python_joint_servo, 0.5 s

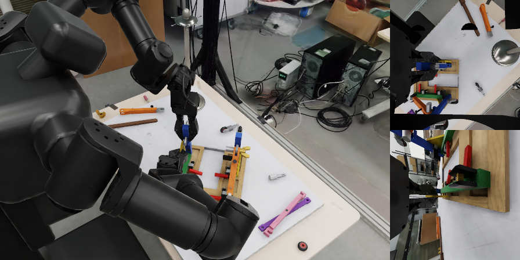R joints -50 -39 104 -112 116 -3 43, 365 77 66, 62 60 -50, -69 72 1, 7. L joints -110 27 -125 -121 -157 -40 51, 390 70 146, 0 0 -100, 70 -71 0, 20. Camera -52 -630 977, 40 59 -70, 83 -56 0
right.servo_j([-0.877, -0.689, 1.808, -1.947, 2.033, -0.050, 0.747])
right.gripper.move(0.007)
left.servo_j([-1.914, 0.473, -2.187, -2.108, -2.739, -0.695, 0.886])
left.gripper.move(0.020)

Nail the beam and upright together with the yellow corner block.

right.servo_j([-0.886, -0.700, 1.805, -1.942, 2.027, -0.052, 0.736])
right.gripper.move(0.000)
left.gripper.move(0.000)
